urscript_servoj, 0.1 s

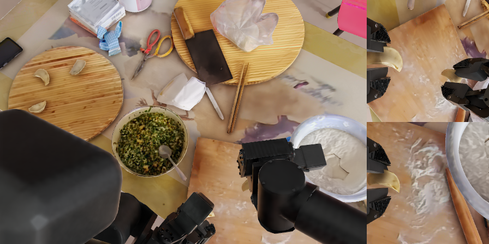R joints -56 -62 92 -126 -155 -46 -67, 328 -253 87, 3 -7 -100, -92 -39 0, 24. L joints -8 12 -69 -115 61 47 73, 214 -143 88, 50 -27 -82, -47 -88 0, 24. Camera 52 -149 995, 40 11 -91, 28 -96 0
servoj([-0.9693, -1.0838, 1.6058, -2.1943, -2.7136, -0.8041, -1.1757]) # right
rq_move(182) # right
servoj([-0.1413, 0.2014, -1.1973, -2.0044, 1.0678, 0.8118, 1.2737]) # left
rq_move(180) # left

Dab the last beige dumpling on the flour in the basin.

servoj([-0.9739, -1.0867, 1.6049, -2.1951, -2.7123, -0.8015, -1.1783]) # right
rq_move(187) # right
servoj([-0.1413, 0.2012, -1.1966, -2.0041, 1.0678, 0.8130, 1.2738]) # left
rq_move(186) # left
